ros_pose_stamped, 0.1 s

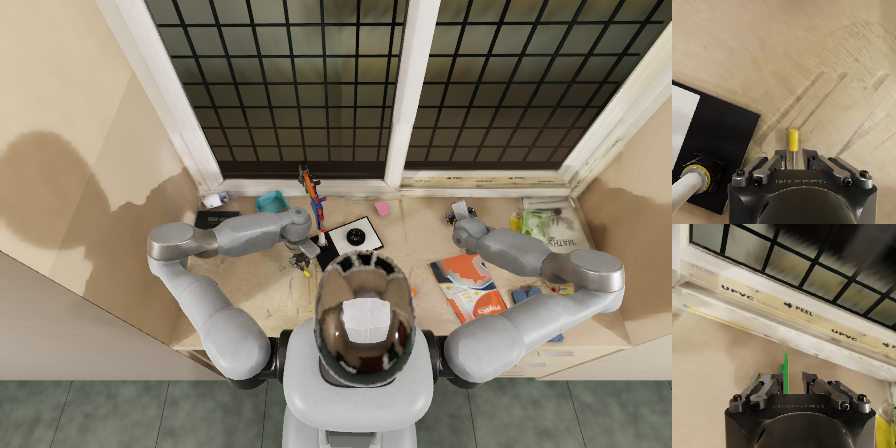R 604 -406 120, 72 -20 -66, 10 -92 39, 22. L 403 164 45, -4 -4 -100, -71 71 0, 19. Camera -151 26 1309, 50 2 -86, 0 -100 -2
right_pose: {position: {x: 0.6043, y: -0.4062, z: 0.1202}, orientation: {x: 0.903, y: 0.125, z: 0.378, w: 0.163}}
right_gripper: {position: 0.0222}
left_pose: {position: {x: 0.4025, y: 0.1635, z: 0.0447}, orientation: {x: 0.383, y: -0.923, z: 0.009, w: 0.025}}
left_gripper: {position: 0.0192}

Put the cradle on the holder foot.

right_pose: {position: {x: 0.6084, y: -0.4102, z: 0.1062}, orientation: {x: 0.901, y: 0.119, z: 0.381, w: 0.170}}
right_gripper: {position: 0.0211}
left_pose: {position: {x: 0.4025, y: 0.1635, z: 0.0448}, orientation: {x: 0.384, y: -0.923, z: 0.009, w: 0.025}}
left_gripper: {position: 0.0190}
